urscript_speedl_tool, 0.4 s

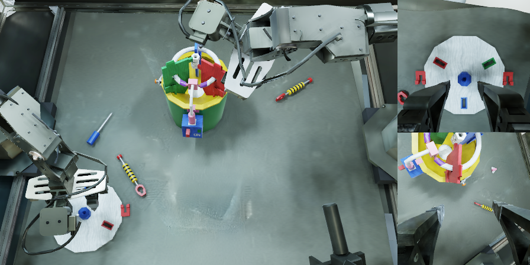R 76 571 415, -15 90 41, 44 -31 84, 63. L -256 796 210, 2 97 -25, -99 0 -10, 44. Camera 836, -1 90 44, 100 1 0

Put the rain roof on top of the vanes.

speedl(in_tool([0.000, 0.000, 0.000, 0.00, 0.00, 0.00]), a=5) # right
rq_move(0) # right
speedl(in_tool([-0.002, -0.001, 0.030, 0.00, 0.00, 0.00]), a=5) # left
rq_move(71) # left
